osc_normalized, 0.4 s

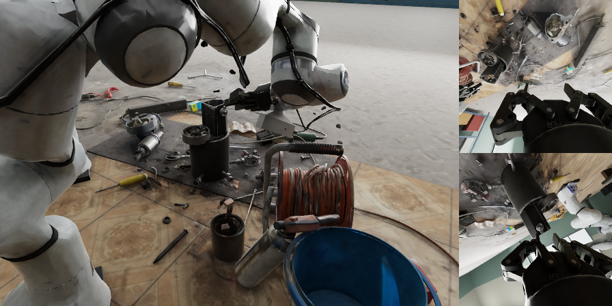R 508 -15 279, -39 82 -41, -85 -15 50, 39. L 347 341 390, 46 -2 -89, -1 100 -3, 88. Camera 142 -778 639, 36 77 -53, 91 -42 0

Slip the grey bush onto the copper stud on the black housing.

[0.003, 0.001, 0.002, 0.000, 0.000, 0.000, 0.11, 0.000, 0.000, 0.000, 0.000, 0.000, 0.000, -1.00]
